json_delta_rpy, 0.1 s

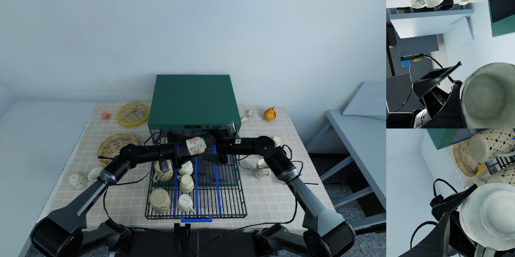R 257 -24 351, 29 82 -49, -43 -34 -83, 92. L 258 16 335, 34 -91 -25, 94 30 17, 66. Camera -97 12 897, 62 0 -78, 2 -100 2

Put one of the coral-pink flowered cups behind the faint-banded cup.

{"right": {"position": {"x": -0.3, "y": 2.0, "z": 2.8}, "rotation": {"roll": 0.5, "pitch": -0.5, "yaw": -0.1}}, "left": {"grip": 0.55}}
